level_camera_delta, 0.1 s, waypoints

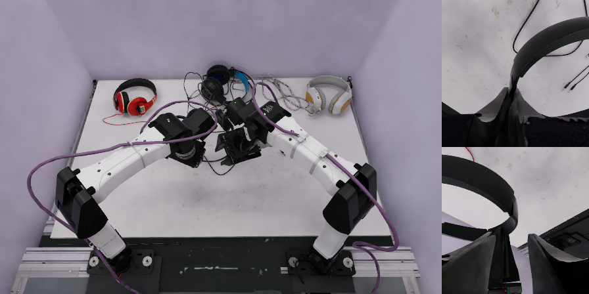R -4 739 438, -26 94 22, 36 31 -88, 36. L -82 766 441, -7 92 38, 40 -32 86, 5. Camera 949, -1 85 53, 100 1 0

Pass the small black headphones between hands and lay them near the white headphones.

R495521503498500500499 L500500500500501499495
